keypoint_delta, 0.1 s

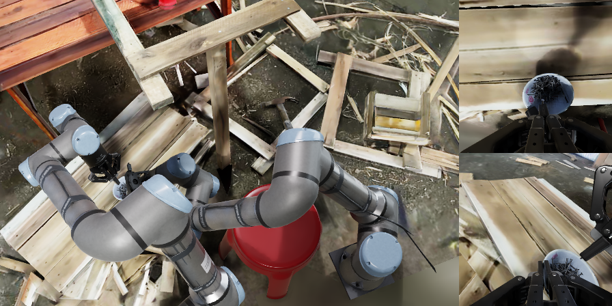R -350 1430 492, -69 71 -10, -27 -13 95, 6. L -382 1395 543, 35 88 -33, 65 3 76, 2. Camera 1606, 0 91 42, 100 0 0

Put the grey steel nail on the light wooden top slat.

R500500500498499506501500494 L499484502495501498501501505
